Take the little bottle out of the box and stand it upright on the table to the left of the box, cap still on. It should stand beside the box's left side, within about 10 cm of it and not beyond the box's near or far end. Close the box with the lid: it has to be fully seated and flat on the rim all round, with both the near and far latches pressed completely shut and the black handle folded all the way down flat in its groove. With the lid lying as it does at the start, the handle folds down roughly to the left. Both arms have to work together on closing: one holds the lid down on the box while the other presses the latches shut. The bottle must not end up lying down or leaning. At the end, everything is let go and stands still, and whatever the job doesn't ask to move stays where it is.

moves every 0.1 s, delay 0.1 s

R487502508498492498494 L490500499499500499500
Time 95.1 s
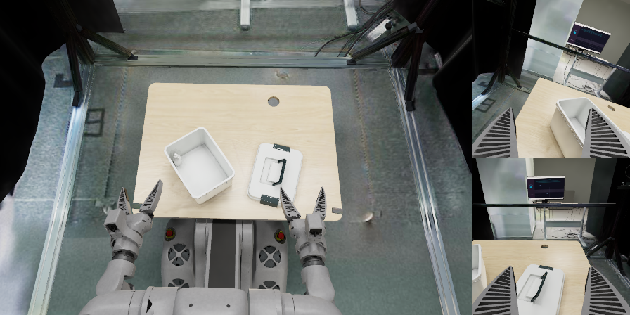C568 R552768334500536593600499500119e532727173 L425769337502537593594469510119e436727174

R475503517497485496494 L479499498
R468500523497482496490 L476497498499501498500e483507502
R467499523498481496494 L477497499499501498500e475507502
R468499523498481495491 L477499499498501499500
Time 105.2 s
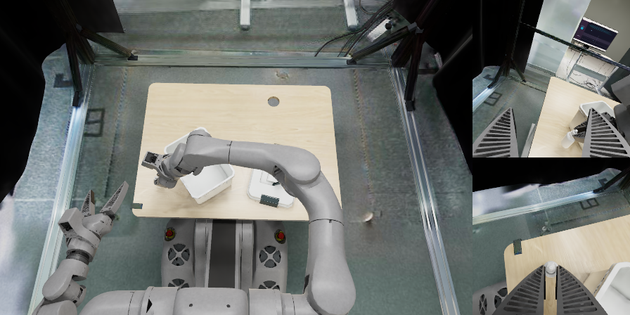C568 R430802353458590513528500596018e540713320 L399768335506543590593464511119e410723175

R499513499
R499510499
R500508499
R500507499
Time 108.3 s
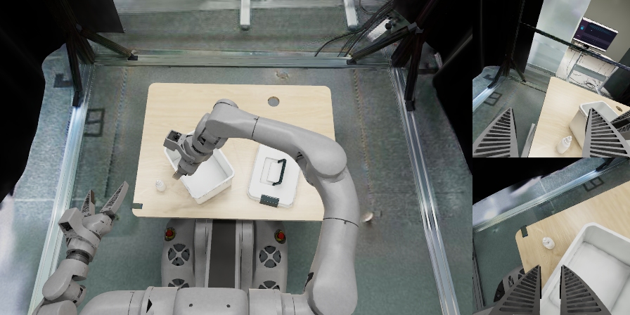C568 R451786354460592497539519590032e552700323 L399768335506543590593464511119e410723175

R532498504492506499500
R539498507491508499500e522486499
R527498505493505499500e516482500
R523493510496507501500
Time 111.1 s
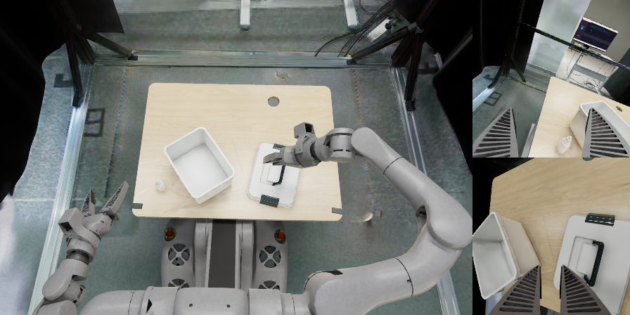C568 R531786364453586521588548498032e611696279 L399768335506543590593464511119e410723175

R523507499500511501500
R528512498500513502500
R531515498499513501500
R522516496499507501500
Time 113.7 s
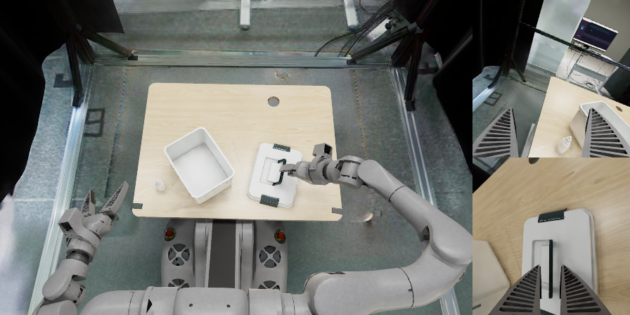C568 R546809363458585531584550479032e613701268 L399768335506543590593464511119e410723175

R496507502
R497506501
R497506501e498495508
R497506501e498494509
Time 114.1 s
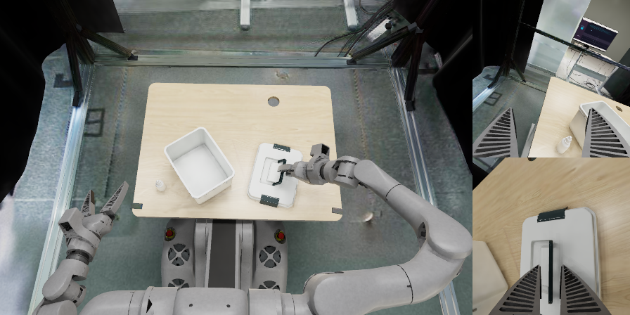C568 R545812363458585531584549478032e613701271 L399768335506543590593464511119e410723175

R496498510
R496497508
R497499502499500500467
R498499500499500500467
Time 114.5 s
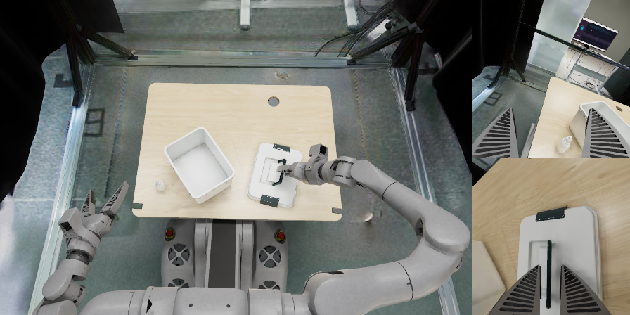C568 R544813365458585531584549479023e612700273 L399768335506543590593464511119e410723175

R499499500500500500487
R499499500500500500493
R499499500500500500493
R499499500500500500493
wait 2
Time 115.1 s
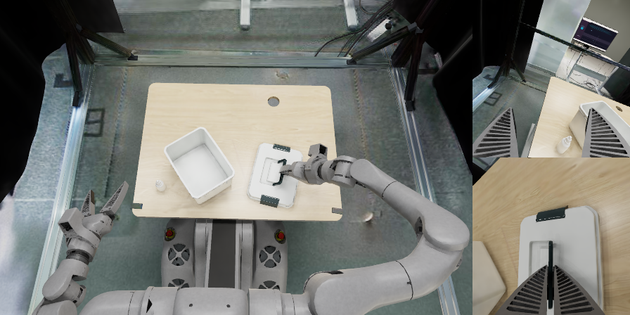C568 R544813365458585531584549479007e612700273 L399768335506543590593464511119e409723176

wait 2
R500485500 L503502510497503497484
R500470500 L507504519494505494484
R499474502 L505503517496505496494
R499471504 L505501515497505497485
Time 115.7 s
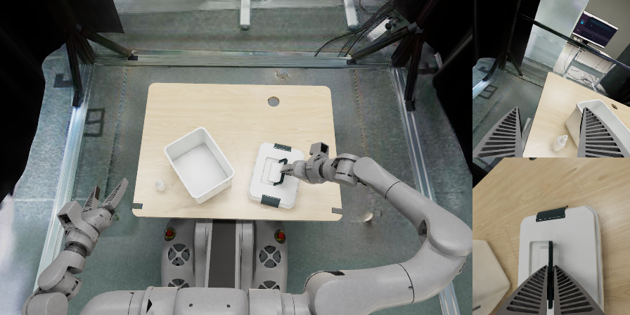C568 R544808364458586530585549478007e613699271 L400769339512546588591459509102e401727181

R499466502 L505503515496504496484
R498459504 L505503517495504497493
R499473503 L502501511497503498500
R499473503 L502501513497504498485
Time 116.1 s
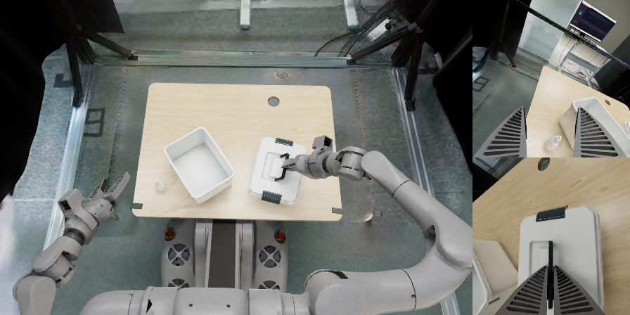C568 R544796364458586530585549478007e614697268 L403770344519551584589454507085e390730191

R498467502 L506504516494505495485
R497459503 L506504520494506495493
R498473503 L504503514496504498500
R489477503501496500493 L505503514495503496485
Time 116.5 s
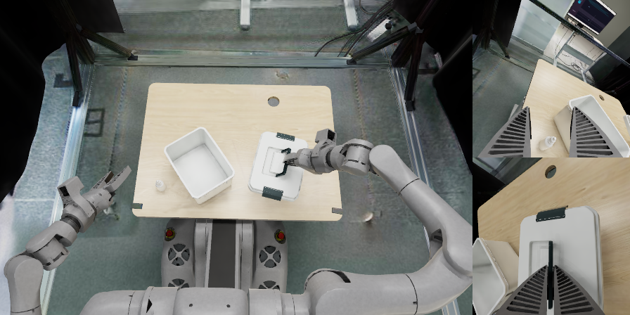C568 R544784364458586530585549478007e614695267 L405772350527555579586449505069e379729202

R480475502500493500493 L509505517493505493485
R476470504501492500493 L507505521492506493494
R471481504501490500493 L506504520492505493488
R465491504501488500493 L505503518492504493487
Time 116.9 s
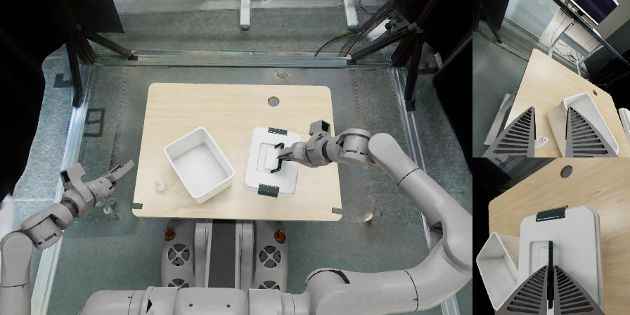C568 R536775365456586527586549486007e613691273 L408774357538559571580441506050e369725215

R462496502500488500493 L505503517492503493494
R475499500499492500493e491487522 L502502511496502497500
R475500500499492501493e489489522 L502501510496502497487
R469499502500490500493 L507503511493502493487
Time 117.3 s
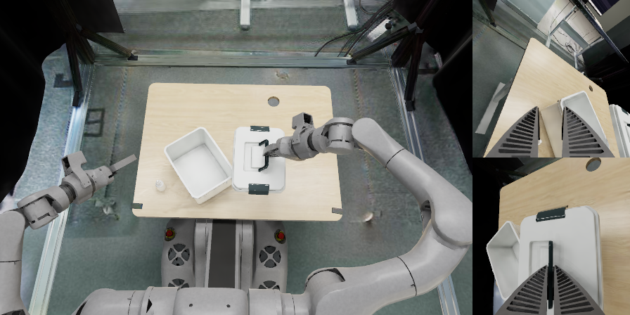C568 R524773366452586520587549498007e609686284 L411776362546562564575435509036e363718228

R462499503501488500493 L506502513492502492494
R475502500500492500493 L502499510495501495500
R476503500500492500493 L501498509495501496474
R469502501500489500493 L506501508493501493474
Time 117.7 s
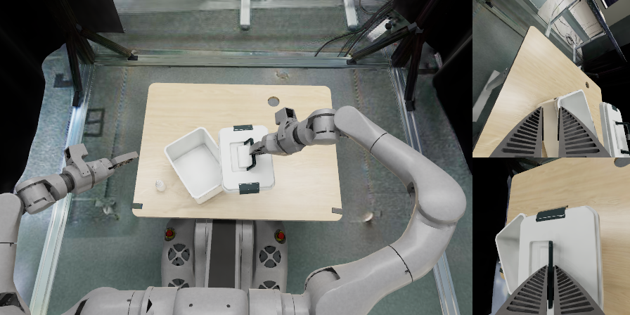C568 R512773367450585514586549509007e603683294 L413777365553564556569429515017e360712238

R462502501500487500493 L505501511493501492493
R476503499500492499493 L502499508496501496500
R476503499499492499493e480507520 L501496508496501497500
R469502501500490500493e472509525 L506499506494501494500
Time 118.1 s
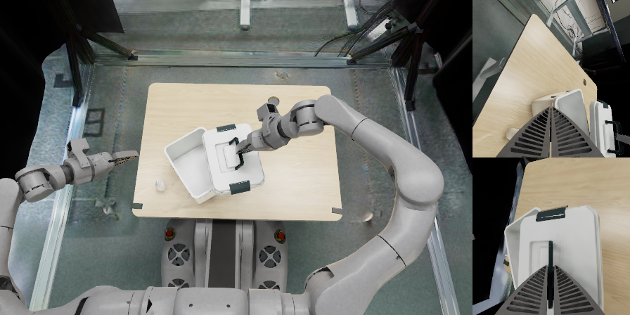C568 R501772368448585508585549521007e595682304 L415779368559564550563425521000e359705248

R469506499499490500493 L502498508496501495500e502501521
R469506498499489500493 L501494508498501496500e502511515
R465504501500488500493 L504490509499501496500
R468504499499490500493 L502493508499500497500
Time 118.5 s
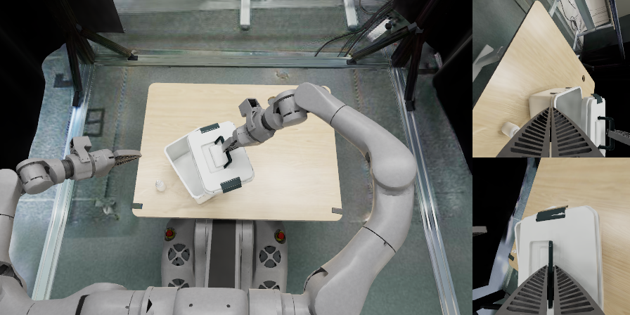C568 R489773370448585501581549533007e584684313 L417781369564563544558423527000e360705256

R472506498499491500493 L501495506498500498500e502508509
R476506499500492500493 L502497504498501497500e502511508
R479506498500494500493 L504495505500501497500
R483505498499495500493 L503494504500500498500
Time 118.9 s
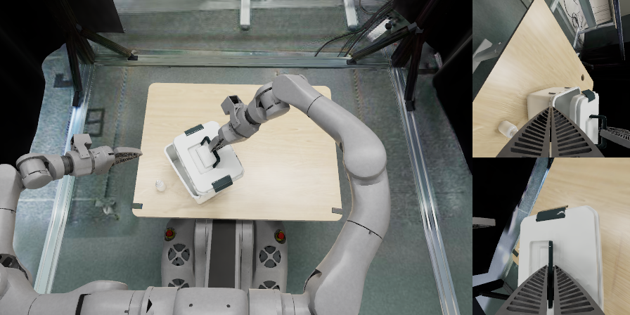C568 R478775370448585494577549542007e572687319 L417781371566563542555422529000e361707260

R488504499499496500493 L503497501
R490503499500497500493 L501500502498500498500
R491503499500497500493 L502499503498501497500e502507510
R492503499 L501496504499501498500e502507509
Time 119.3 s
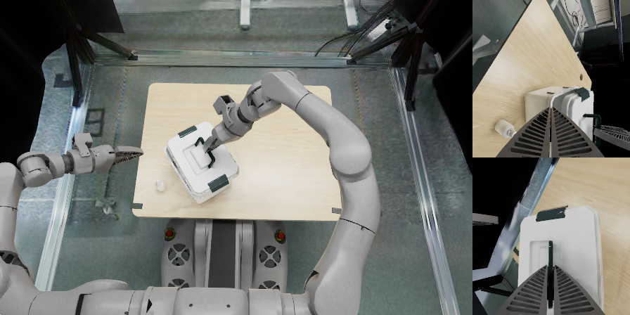C568 R474776370449586492575549546007e565688322 L418781371567562540553421531000e361707262

R492503498499498501493 L504495504499500498500
R493502499e491495502 L503498502499500498500
R493502499500498500493e491493502 L502499503499500498500
R493499502 L502498502499501498500
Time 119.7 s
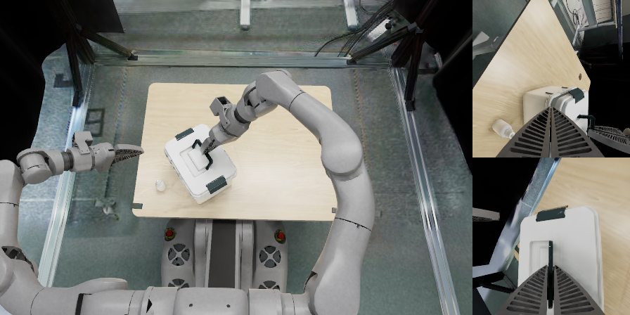C568 R472778369449585489573549547007e562689322 L419781372569561539551421533000e362709265

R495498502 L502497502
R498500502 L501496502
R499500502 L502498500
R500500502 L502499499
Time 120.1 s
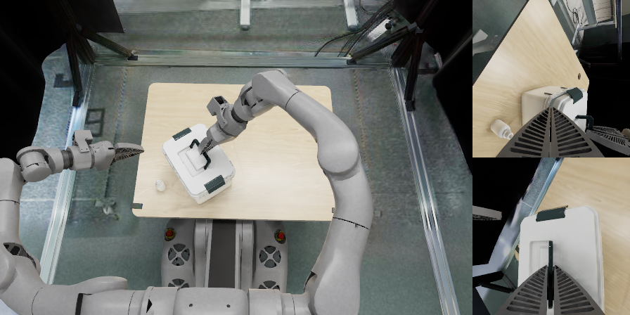C568 R470778370449586489573549548007e560688323 L419780373570560538551420533000e362709267

R500500502 L502499499
L502499499
hold
hold
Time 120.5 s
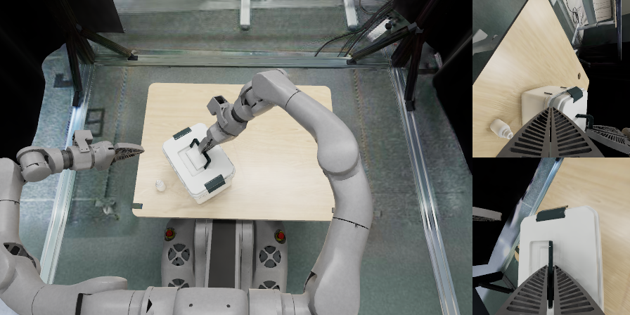C568 R470778370449586490573549548007e560688323 L419780373570560538551420533000e362709267

hold
R500502501
R500505501
R500506500
R499506499
R500507500
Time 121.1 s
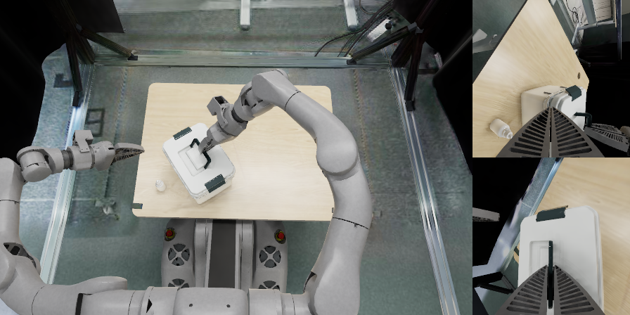C568 R470779371449586490573549548007e560688323 L419780373570560538551420533000e362709267

R500507500e497496500
R500507499e497495500
R498502500
R497503499
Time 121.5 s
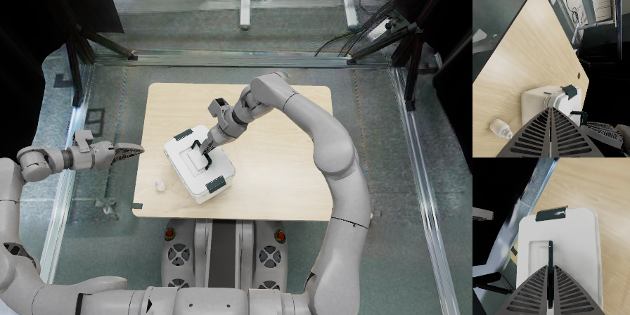C568 R471782371450586490573549548007e559688323 L419780373570560538551420533000e362709267

R499505499
R500507499
R501507499
R501507499
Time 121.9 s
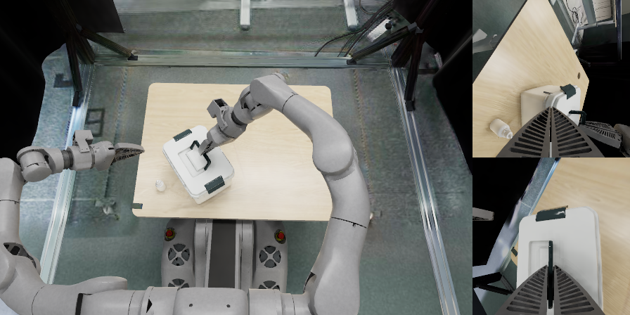C568 R470783371449585490573549548007e559689323 L419780373570560538551420533000e362709267

R501507499
R501506499e498497500
R501503499e498496500
R500500500
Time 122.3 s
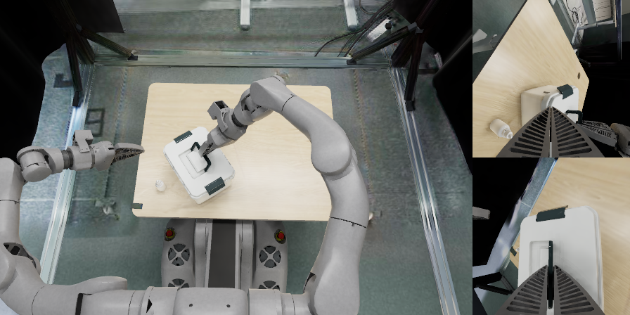C568 R470786371449585490573549548007e559689323 L419780373570560538551420533000e362709267

R500500500
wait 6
R500500500500500500519
R500500500500500500519
R500500500500500500516
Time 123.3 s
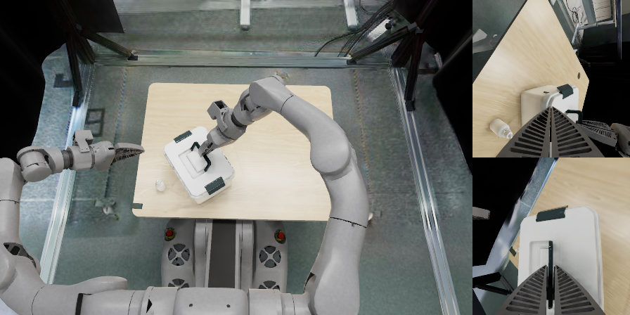C568 R470785371449585490573549548016e559689323 L419780373570560538551420533000e362709267

hold
hold
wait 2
R495494497
R489489495
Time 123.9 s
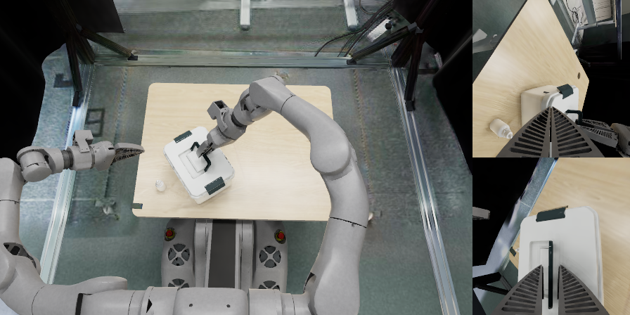C568 R470785371449585490573549548025e559688323 L419780373570560538551420533000e362709267

R486488493
R486489492
R484492491
R484494492
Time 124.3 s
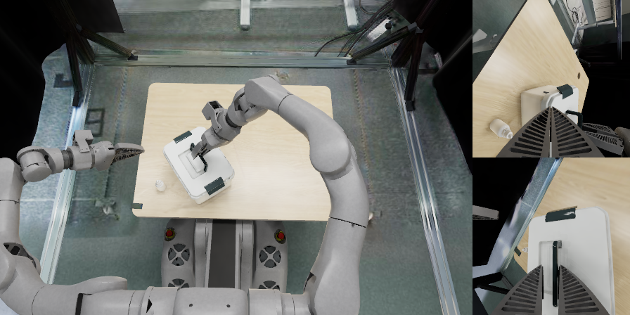C568 R465782368450586490573549548025e558686323 L419780373570560538551420533000e362709267

R484497491
R483499491
R484502491
R485505492
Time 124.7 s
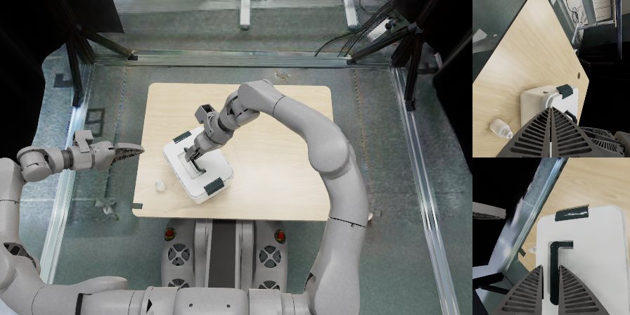C568 R460782364450586490573548548025e557685323 L419780373570560538551420533000e362709267

R487508492
R488511492
R490513493
R492513494
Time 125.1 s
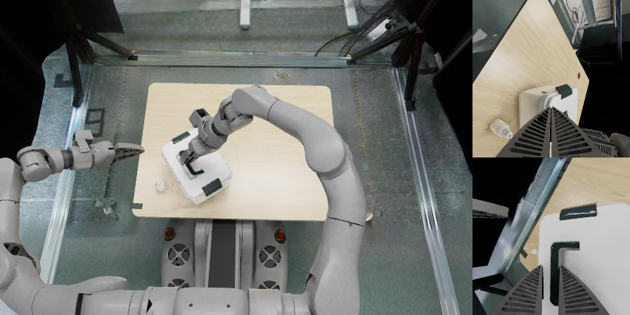C568 R456785362449586490573548548025e556686324 L419780373570560538551420533000e362709267

R496512496
R500511498
R501507499
R501503500
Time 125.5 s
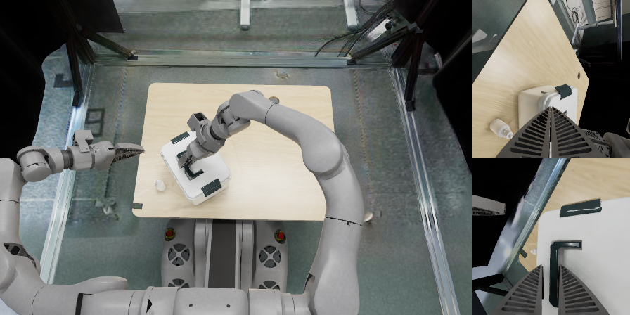C568 R454788361449585490573549548025e555688324 L419780373570560538551420533000e362710267

R501497501 L508506511
R501492501 L517512522
R501489501 L516509527
R507493506502502502474e515500498 L516506530
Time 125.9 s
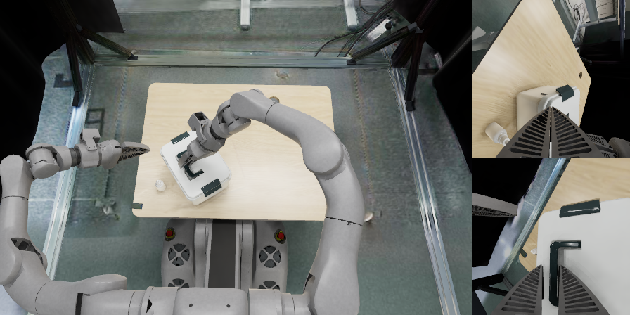C568 R455787361449586490573549548025e556688323 L424784376570561537551421533000e364713271

R513498511504503502474e525502496 L518510531
R514501513505503502493 L517509528e510505524
R513502512505502502500 L517508528e511502525
R514501513505502502500 L516507532
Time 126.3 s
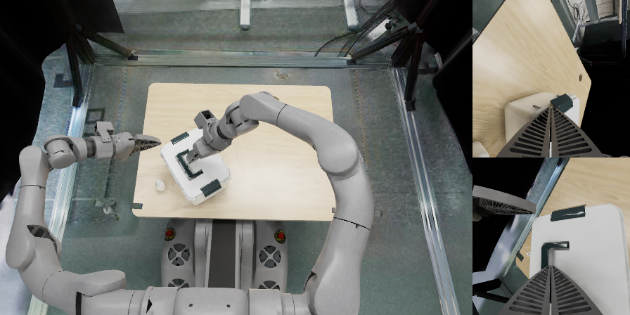C568 R459786365447585496573548548000e563688322 L432790386571561537551421533000e369717280

R513500512504503502500 L517506530
R508503507502502502500 L517506524
R505506504 L515507518
R502507502 L513507515
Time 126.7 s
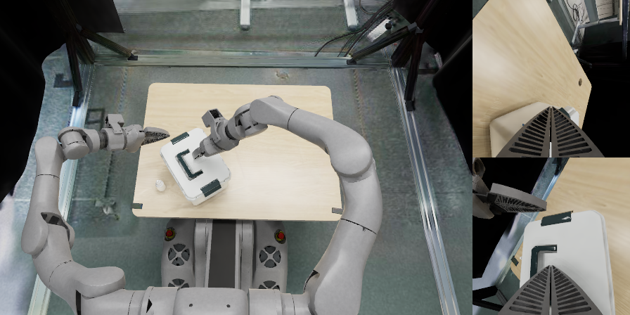C568 R463787368445584501574547548000e569688320 L438793395570561537551421533000e373719288

R501507501 L510505512e506497512
R501505501 L508504509e504495509
R500503500 L503501509
R500502500 L504501507
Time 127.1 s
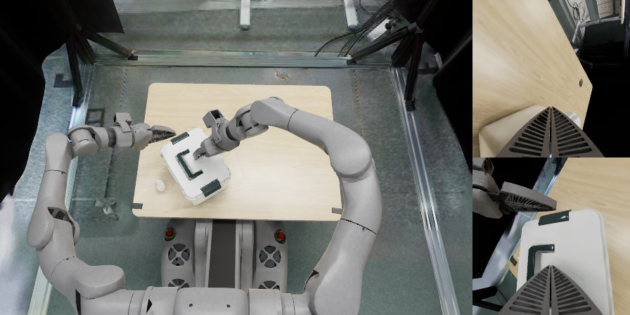C568 R464788369445584501574548548000e569689320 L443796398570560537551420533000e376720292

R500502500 L504503505
L504504505
L503503505
L502504504
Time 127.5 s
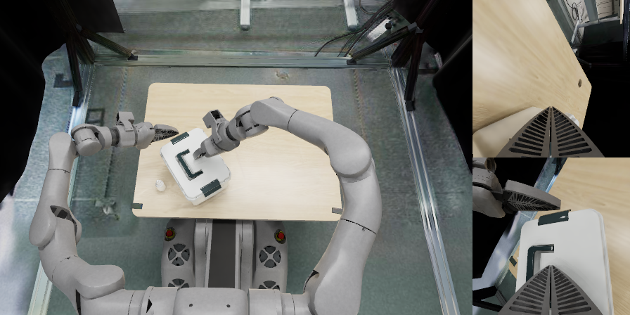C568 R464788369445584501574548548000e569689320 L445797399571560537551420533000e377720293

L502504504
L501503504e501496504
L499502503e500495504
L496497505
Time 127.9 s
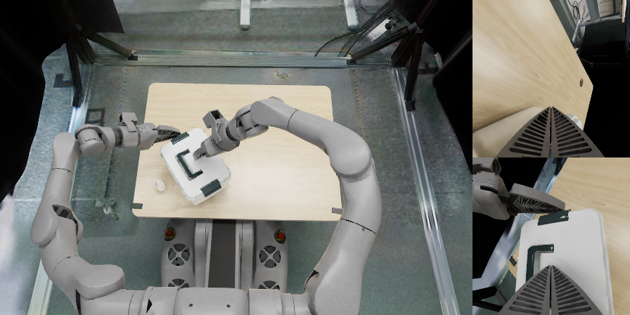C568 R464789369445584501574548548000e569689320 L447799399570561537551421533000e377720294

L498497504
L499498503
L499498502
hold
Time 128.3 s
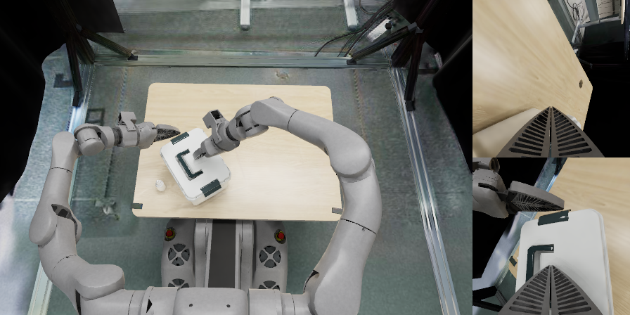C568 R464789369445584501574548548000e569689320 L446798400570560538551420533000e377719294

hold
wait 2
R495493495 L496500497500501500500
R489485489501501500500 L492500495500502500500
R485481488 L493501495
